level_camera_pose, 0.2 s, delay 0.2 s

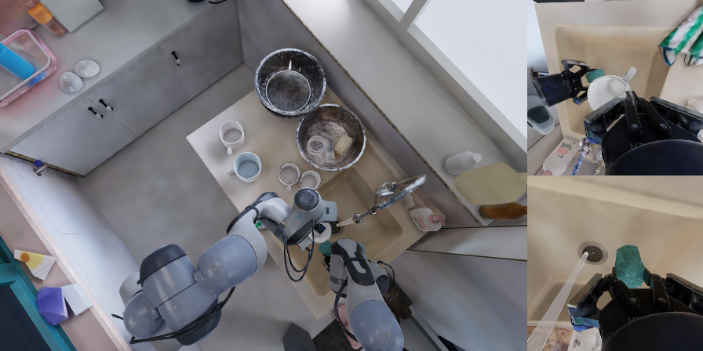R 261 1445 -58, -30 92 27, -70 -2 -71, 55. L 170 1312 50, 15 98 -16, -66 22 72, 7. Camera 1562, 0 99 17, 100 1 0
R565861236470592527430498429055 L543828263515598484434522572007

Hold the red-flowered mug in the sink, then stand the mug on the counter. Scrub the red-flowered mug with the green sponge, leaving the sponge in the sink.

R565867239476594523429500429015 L536813268513598486434519572000
